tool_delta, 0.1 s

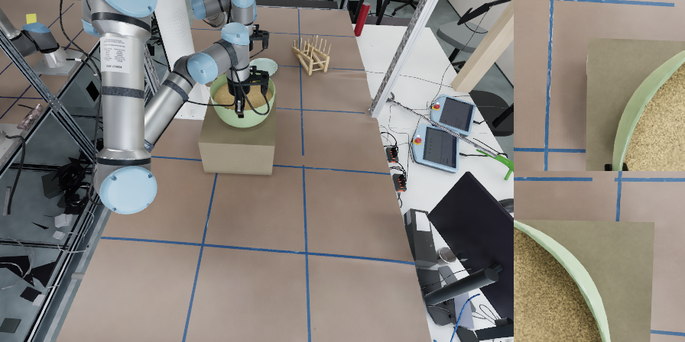R -54 689 740, 0 100 5, -2 5 -100, 8. L -47 693 992, -1 100 -4, -2 -4 -100, 10. Camera 996, 1 82 57, 100 -1 0

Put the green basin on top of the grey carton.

R500500504500500500493 L499503503499500500490
